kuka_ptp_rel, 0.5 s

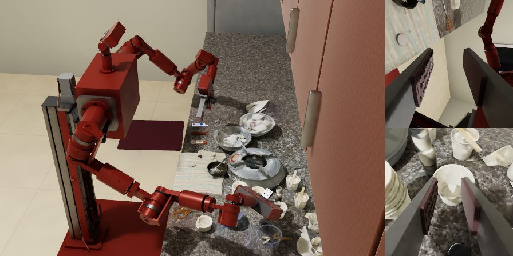R joints 155 -77 -68 -37 34 84 -70, 671 -315 72, 52 59 -62, 75 -66 -1, 23. L joints -130 -74 128 -112 -85 77 -56, 359 68 193, -15 -88 -44, -8 -43 90, 30. Camera 495 -1560 1254, -8 82 -56, 99 10 0

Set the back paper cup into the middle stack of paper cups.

R: PTP_REL {A1 0.28, A2 -0.21, A3 -0.06, A4 1.24, A5 -0.55, A6 -0.99, A7 -0.42}
R: GRIP(63.5)
